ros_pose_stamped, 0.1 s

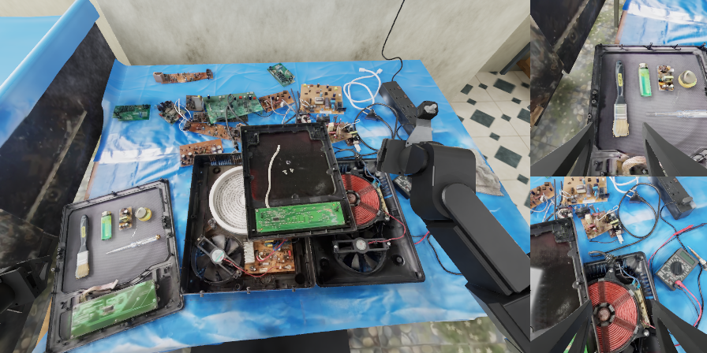R 520 -268 237, 62 -11 -77, -18 -98 0, 59. L 304 507 149, 67 18 -72, 30 -95 4, 47. Base. Camera 218 26 673, 50 -1 -87, 0 -100 0
right_pose: {position: {x: 0.5199, y: -0.2682, z: 0.2366}, orientation: {x: 0.938, y: -0.088, z: 0.335, w: 0.029}}
right_gripper: {position: 0.0589}
left_pose: {position: {x: 0.3037, y: 0.5070, z: 0.1494}, orientation: {x: -0.916, y: -0.148, z: -0.372, w: 0.040}}
left_gripper: {position: 0.0469}
base: {forward: 0.0000, left: 0.0000, turn_left: 0.000}

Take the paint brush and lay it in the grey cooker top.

right_gripper: {position: 0.0600}
left_pose: {position: {x: 0.3070, y: 0.5080, z: 0.1527}, orientation: {x: -0.915, y: -0.148, z: -0.374, w: 0.040}}
left_gripper: {position: 0.0481}
